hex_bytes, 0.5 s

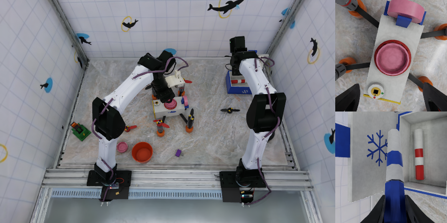R 353 753 684, 40 74 54, 1 58 -81, 19. L -21 762 516, 22 97 11, 41 1 -91, 67. Camera 950, -2 87 49, 100 2 0

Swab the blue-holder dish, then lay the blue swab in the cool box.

7EC7E288C71780B922FFF800800800800800800455
